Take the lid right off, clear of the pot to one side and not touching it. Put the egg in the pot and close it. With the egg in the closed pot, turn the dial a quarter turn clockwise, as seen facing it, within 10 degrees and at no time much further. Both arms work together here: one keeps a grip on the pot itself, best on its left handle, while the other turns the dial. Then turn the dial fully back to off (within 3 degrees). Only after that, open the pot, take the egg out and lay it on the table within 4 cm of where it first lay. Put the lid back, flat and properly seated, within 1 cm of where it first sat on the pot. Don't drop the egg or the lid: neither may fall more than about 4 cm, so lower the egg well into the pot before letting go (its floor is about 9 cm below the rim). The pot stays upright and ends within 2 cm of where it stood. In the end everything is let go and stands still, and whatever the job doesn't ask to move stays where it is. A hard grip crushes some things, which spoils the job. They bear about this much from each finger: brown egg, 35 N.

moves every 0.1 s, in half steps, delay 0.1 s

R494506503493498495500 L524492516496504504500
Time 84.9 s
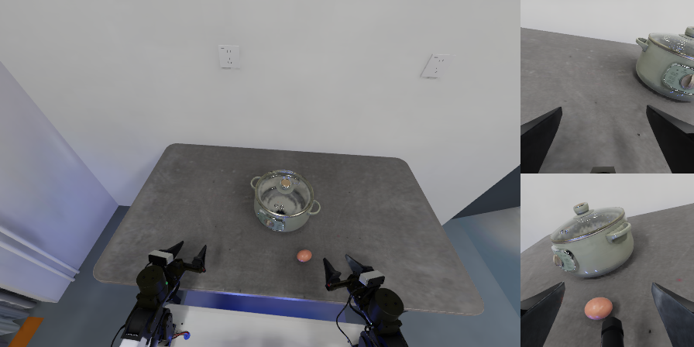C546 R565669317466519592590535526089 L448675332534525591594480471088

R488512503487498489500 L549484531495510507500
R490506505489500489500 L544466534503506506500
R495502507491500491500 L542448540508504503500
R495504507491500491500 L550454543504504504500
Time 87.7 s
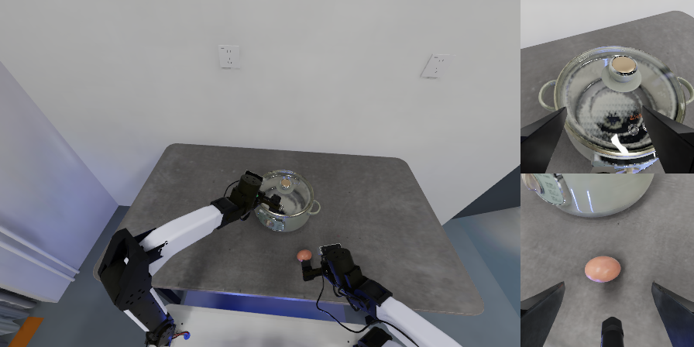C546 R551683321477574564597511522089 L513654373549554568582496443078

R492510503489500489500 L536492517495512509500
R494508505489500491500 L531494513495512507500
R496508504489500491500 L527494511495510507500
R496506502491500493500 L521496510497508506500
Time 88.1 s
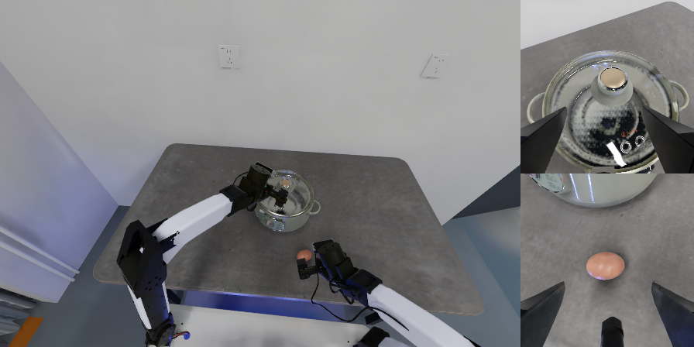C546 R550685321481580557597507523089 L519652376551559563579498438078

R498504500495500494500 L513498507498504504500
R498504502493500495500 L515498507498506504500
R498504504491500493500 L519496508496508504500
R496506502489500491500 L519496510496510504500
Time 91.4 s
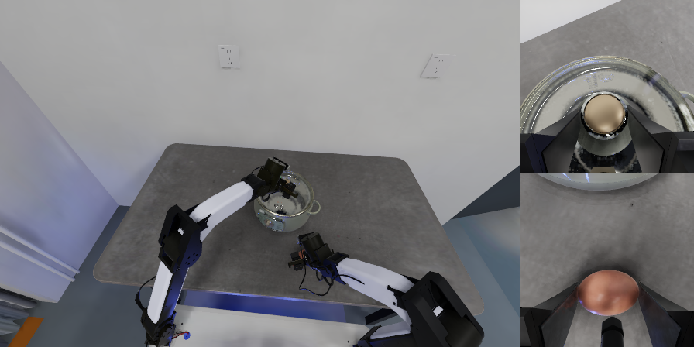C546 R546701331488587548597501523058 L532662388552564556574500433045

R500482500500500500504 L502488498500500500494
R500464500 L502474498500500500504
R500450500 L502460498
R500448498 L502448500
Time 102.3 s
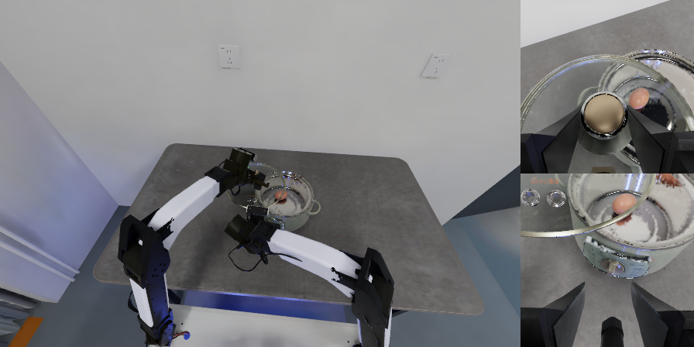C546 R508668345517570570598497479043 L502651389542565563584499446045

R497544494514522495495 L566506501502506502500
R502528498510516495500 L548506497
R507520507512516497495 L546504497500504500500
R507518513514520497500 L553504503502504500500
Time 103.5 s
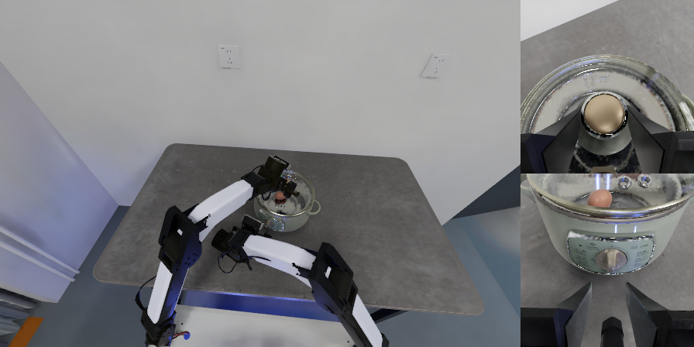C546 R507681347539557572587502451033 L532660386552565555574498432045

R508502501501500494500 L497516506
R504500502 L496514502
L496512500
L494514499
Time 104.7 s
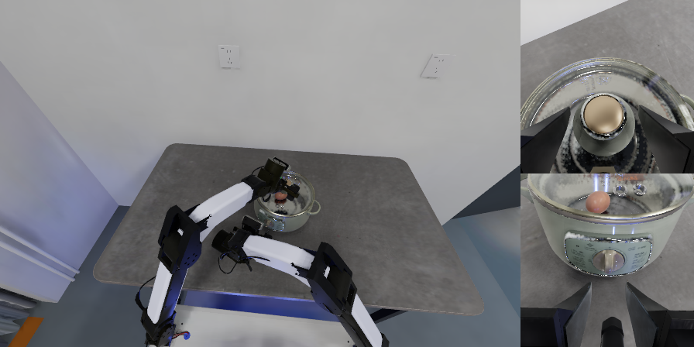C546 R508681347541555573587500451033 L533661387553563556573499432071

L484488485
L473462471496498502500
L478458476
L464460485498498498500
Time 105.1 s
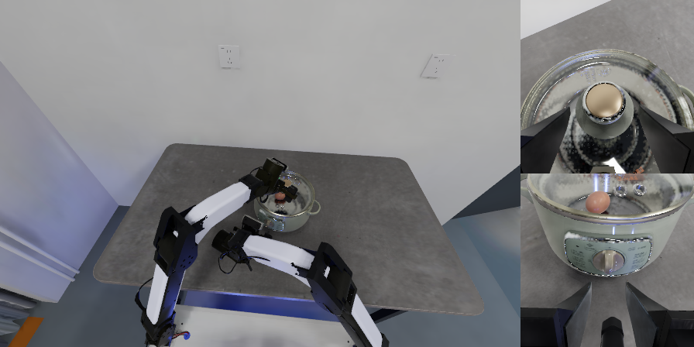C546 R508681347541555573587500451033 L530659384552565555573499432071

L445472489492496499500
L441468490490496499500
L438478504490496497494
L439496510488498497494
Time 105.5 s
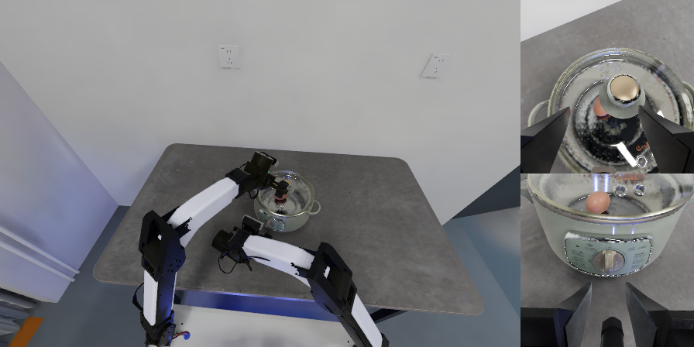C546 R508681347541555573587500451033 L519653383550568554576497435071

L437500516490498497500
L440510524490498499488
L446518527490498499494
L449524531490498499494
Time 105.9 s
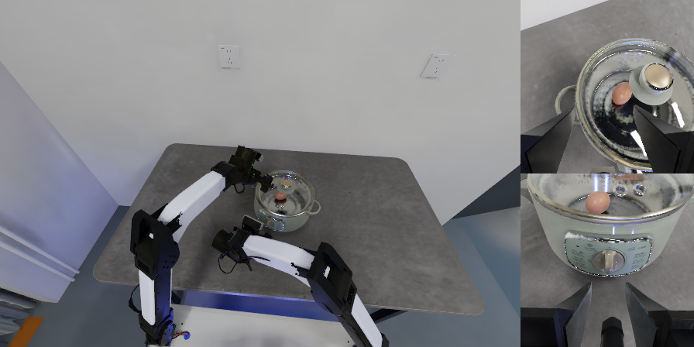C546 R508681347541555573587500451033 L507655388548571551578492438059

L453530535490498499488
L459530536490498497494
L471522527492500497493
L476520522490500497488
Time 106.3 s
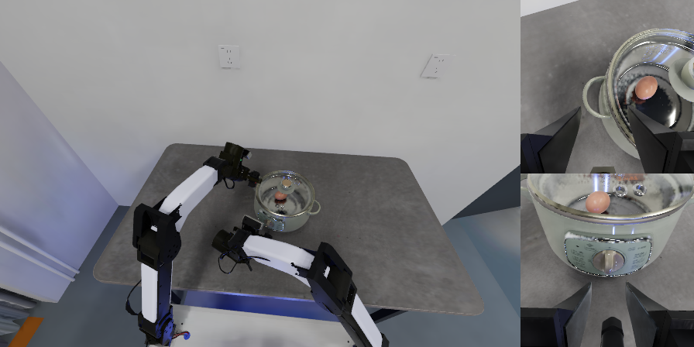C546 R508681347541555573587500451033 L497661395547574548580487442048

L482516520490500497488
L482518518490498499492
L485516514490498499492
L489510511492498499494
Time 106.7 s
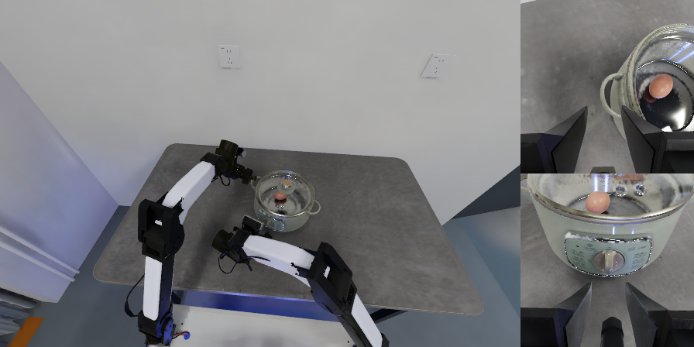C546 R508681347541555573587500451033 L492665399546577544581484444034

L491510509492498497500
L493508507494498497500
L495508507492498497500
L495506507492498499500
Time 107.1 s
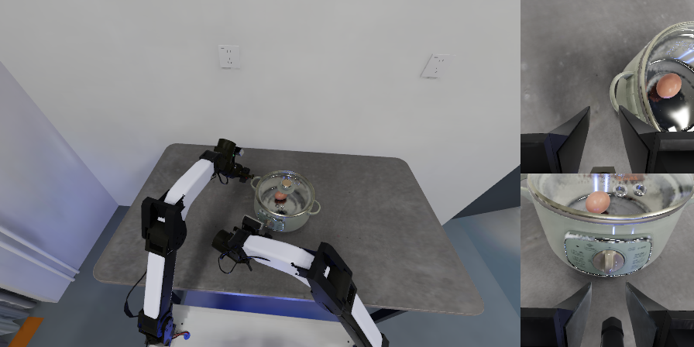C546 R508681347541555573587500451033 L490668401545579542582481446030

L495506507490498497500
L494506505492498497500
L498504500494498497500
hold
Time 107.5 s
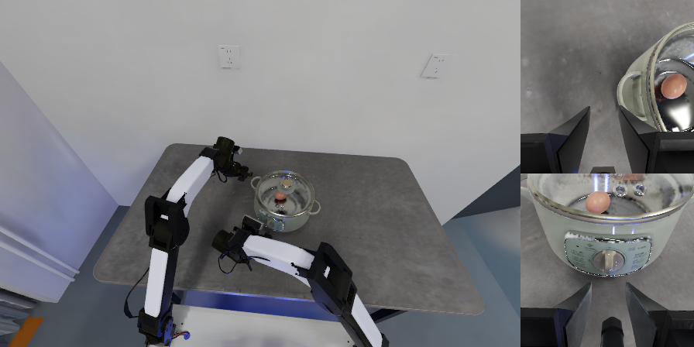C546 R508681347541555573587500451033 L488669403545581539583479448030

L504498498
L504498498
L504498500
hold
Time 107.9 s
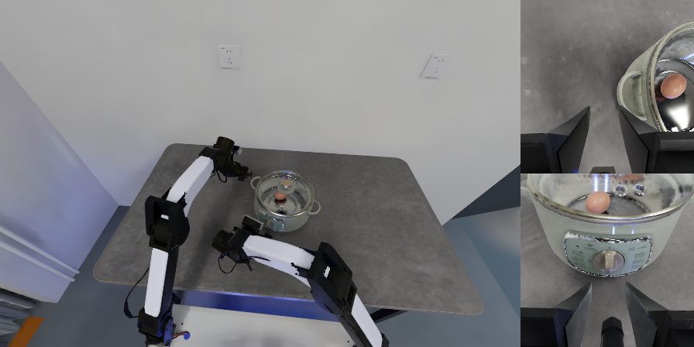C546 R508681347541555573587500451033 L488669403545581538583478449030

hold
hold
hold
L522518498
L540530498
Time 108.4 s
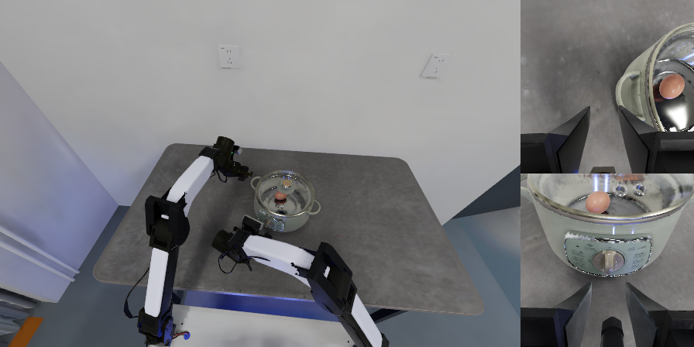C546 R508681347541555573587500451033 L489669403546580538583477449030

L544532498
R505504508 L531530505
R510506515 L517526514
R510506517 L514526515
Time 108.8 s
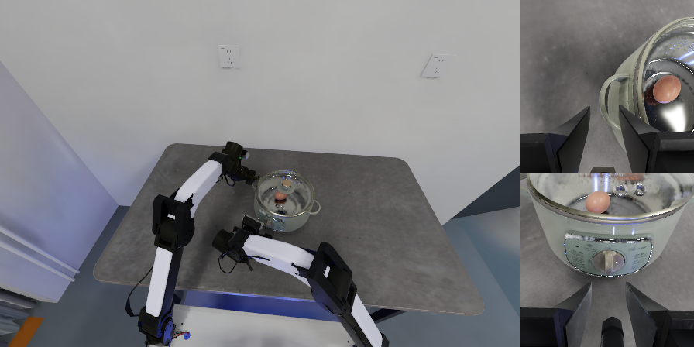C546 R509681348541555573587500451033 L496675402546581537582476448030

R505502514 L513518511
R503500512 L511510509
R505500512 L509508509
R505500512 L507510509
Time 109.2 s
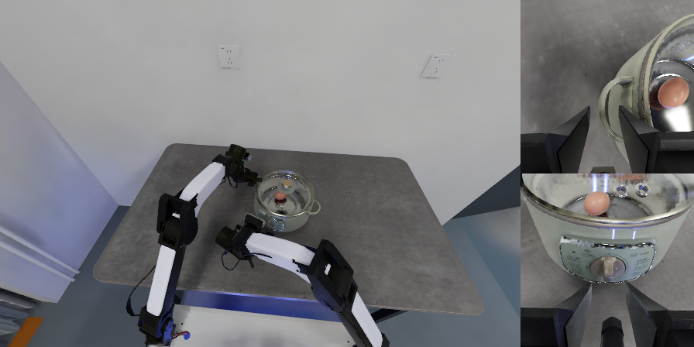C546 R510683350541555572587499451033 L498679403546581537583476449030

R503498510 L507510509
R503498510 L505504508502500502494
R505498512 L503502506502500502494
R503496508500500504494 L500500502502500502488
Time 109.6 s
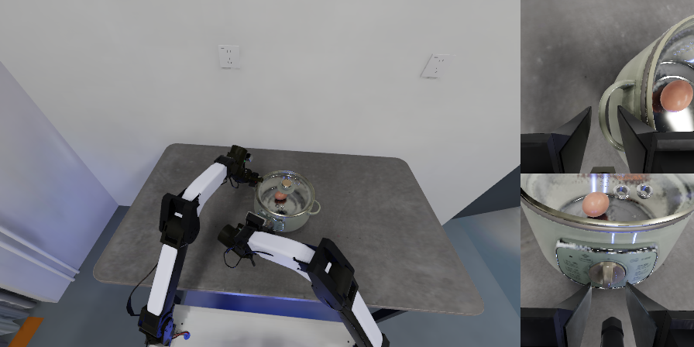C546 R512683352542555572587499451033 L499680405546581537582476449026

R498494504500500504494 L500500500502500502488
R496494500500500502488 L500500500502500502489
R498494500500500502488 L500500502502500502492
R498496500500500502488 L500500502502500502493
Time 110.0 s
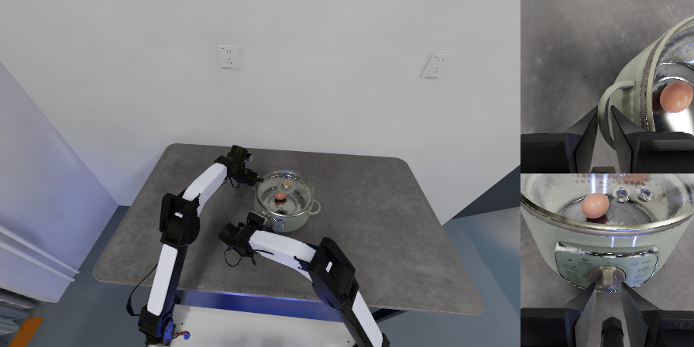C546 R512683353541555572587499451022 L499681405546581537583476449013

R500498502500500502490 L500498500502500502495
R502498502500500502491 L500498500502502502495
R502498502500502502494 L500500500502502502504
R502498502500502500494
